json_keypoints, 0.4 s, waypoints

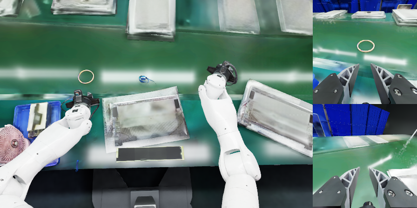R 665 -410 137, 73 -54 -42, -55 -83 11, 24. L 553 304 50, 77 16 -62, 18 -98 -4, 29. Camera 150 3 933, 37 -6 -93, -2 -100 6
{"right": {"points": [578.1, -345.0, 187.5, 677.4, -391.6, 134.2, 653.5, -427.7, 139.1]}, "left": {"points": [461.0, 285.3, 124.6, 557.4, 280.2, 49.2, 548.7, 328.8, 50.9]}}

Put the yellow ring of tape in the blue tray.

{"right": {"points": [577.9, -345.0, 187.2, 677.3, -391.6, 134.0, 653.3, -427.9, 138.9]}, "left": {"points": [548.1, 288.2, 121.5, 642.8, 283.9, 43.9, 633.3, 332.7, 45.5]}}
